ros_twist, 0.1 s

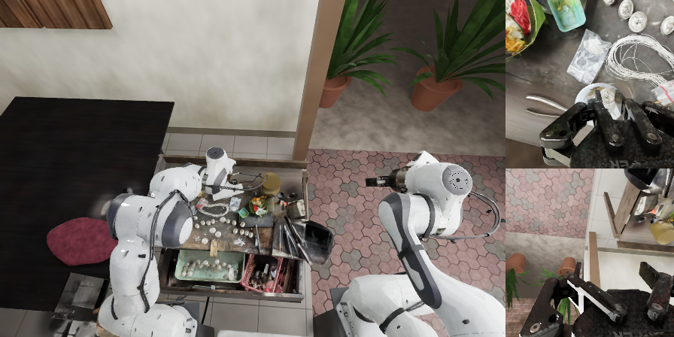R 349 -429 406, 49 1 -87, 0 100 1, 88. L 545 143 43, 0 0 -100, -23 97 0, 27. Camera -85 38 1240, 54 -3 -84, -9 -100 -2

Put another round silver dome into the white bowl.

right_twist: {linear: {x: 0.000, y: 0.000, z: 0.000}, angular: {x: 0.00, y: 0.00, z: 0.00}}
right_gripper: {position: 0.088}
left_twist: {linear: {x: 0.024, y: -0.016, z: -0.014}, angular: {x: -0.02, y: 0.04, z: 0.07}}
left_gripper: {position: 0.017}
